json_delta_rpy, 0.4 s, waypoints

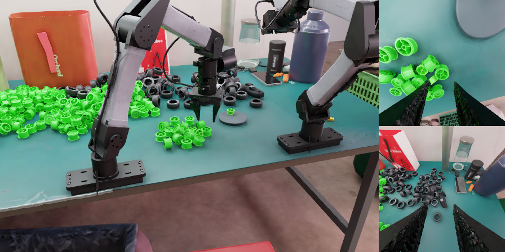R 307 -307 288, 81 1 -58, 0 -100 -1, 49. L 154 -22 63, -1 0 -100, -53 -85 0, 49. Camera -727 307 547, 84 -26 -48, -30 -96 0

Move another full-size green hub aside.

{"right": {"position": {"x": -0.8, "y": -0.2, "z": -0.5}, "grip": 0.53}, "left": {"position": {"x": -0.3, "y": -1.1, "z": -16.0}, "rotation": {"roll": 0.1, "pitch": -0.7, "yaw": 0.0}, "grip": 0.53}}
